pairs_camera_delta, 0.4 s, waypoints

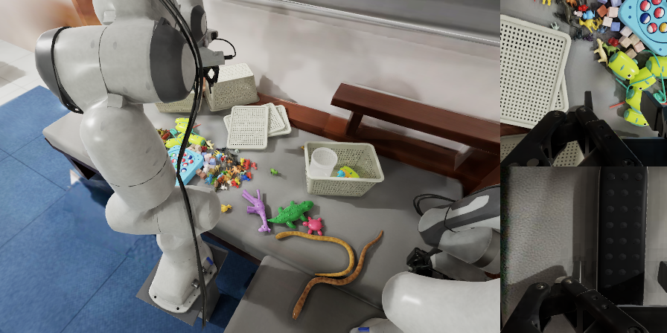R 534 352 801, -13 79 60, -86 -39 32, 76. L -176 -281 966, 1 64 77, -98 16 -13, 51. Camera 859, 0 -63 -77

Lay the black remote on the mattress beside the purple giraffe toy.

R: position x=+1 y=-2 z=-2 rotation rx=+1.3 ry=+0.5 rz=-0.4 grip=-54 | L: position x=+0 y=+0 z=+0 grip=+1
